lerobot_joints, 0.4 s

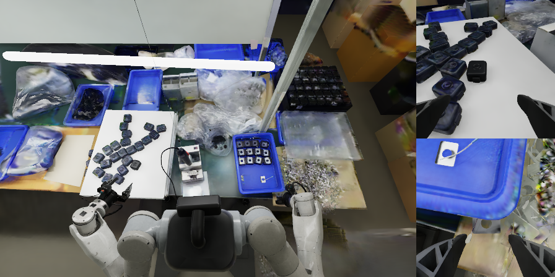R joints -149 -60 134 -118 11 48 43, 164 -444 39, 34 7 -94, 18 -98 -1, 51. L joints 129 -76 -151 -122 -9 28 -72, 256 405 183, 77 -32 -56, -39 -92 -1, 82. Camera -21 -28 1197, 45 -1 -89, -5 -100 -1
{"right_j1.pos": -148.7, "right_j2.pos": -59.8, "right_j3.pos": 134.1, "right_j4.pos": -118.4, "right_j5.pos": 11.1, "right_j6.pos": 48.4, "right_j7.pos": 43.5, "right_grip.pos": 61, "left_j1.pos": 129.4, "left_j2.pos": -75.6, "left_j3.pos": -150.7, "left_j4.pos": -121.7, "left_j5.pos": -8.8, "left_j6.pos": 27.9, "left_j7.pos": -72.0, "left_grip.pos": 100}

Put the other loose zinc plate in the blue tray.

{"right_j1.pos": -147.8, "right_j2.pos": -59.4, "right_j3.pos": 132.9, "right_j4.pos": -117.6, "right_j5.pos": 10.8, "right_j6.pos": 48.0, "right_j7.pos": 42.8, "right_grip.pos": 63, "left_j1.pos": 129.4, "left_j2.pos": -75.6, "left_j3.pos": -150.7, "left_j4.pos": -121.7, "left_j5.pos": -8.8, "left_j6.pos": 27.9, "left_j7.pos": -72.0, "left_grip.pos": 100}
